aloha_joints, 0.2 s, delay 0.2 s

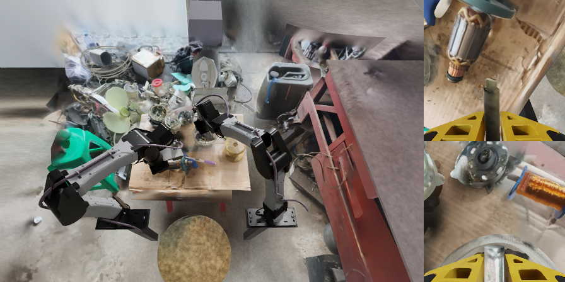R joints 37 111 80 -21 5 6, 410 -13 111, 54 32 -78, 49 -87 -1, 12. L joints -42 76 61 -66 1 22, 184 143 143, 11 -11 -99, -89 -44 -5, 9. Camera -184 -35 988, 50 -3 -87, -1 -100 2
[-0.732, 1.333, 1.072, -1.154, 0.014, 0.384, 0.10, 0.646, 1.943, 1.402, -0.366, 0.080, 0.108, 0.13]

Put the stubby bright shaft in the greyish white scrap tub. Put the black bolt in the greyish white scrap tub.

[-0.732, 1.333, 1.072, -1.154, 0.014, 0.384, 0.00, 0.649, 1.985, 1.355, -0.353, 0.085, 0.108, 0.25]
